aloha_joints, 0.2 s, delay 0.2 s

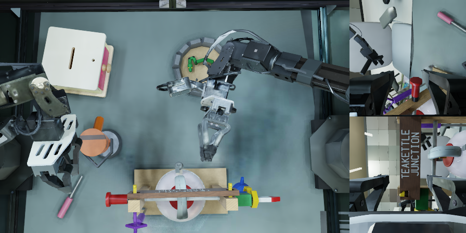R joints -32 19 17 82 101 -38, -3 -69 241, -95 30 1, -1 0 -100, 61. L joints 25 -11 27 -45 96 -154, -49 200 242, -77 -1 -64, 64 2 -77, 42. Camera 2 -8 858, 12 0 -99, -1 -100 0
[0.433, -0.186, 0.466, -0.788, 1.680, -2.690, 0.67, -0.566, 0.339, 0.297, 1.434, 1.759, -0.657, 0.98]

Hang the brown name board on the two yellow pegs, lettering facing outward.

[0.433, -0.186, 0.466, -0.788, 1.680, -2.689, 0.67, -0.612, 0.322, 0.311, 1.406, 1.790, -0.660, 0.99]
